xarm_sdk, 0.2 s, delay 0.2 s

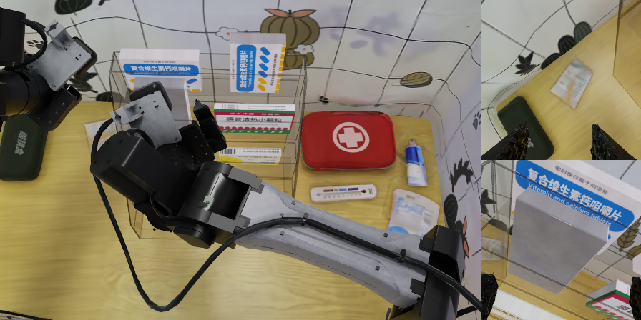R 298 68 319, 91 12 -40, 25 -92 30, 93. L 365 243 298, 59 -11 -80, -58 -75 -33, 45. Camera -47 -26 869, 45 -1 -89, -1 -100 1
right.set_servo_cartesian([298.2, 67.5, 319.2, 143.6, -60.1, 48.1])
right.set_gripper_position(844)
left.set_servo_cartesian([365.4, 243.2, 297.9, -157.8, -30.4, -49.5])
left.set_gripper_position(410)

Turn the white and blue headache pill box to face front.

right.set_servo_cartesian([300.2, 85.8, 325.5, 178.3, -78.6, 3.1])
right.set_gripper_position(850)
left.set_servo_cartesian([387.2, 263.0, 288.8, -151.2, -27.2, -49.2])
left.set_gripper_position(408)
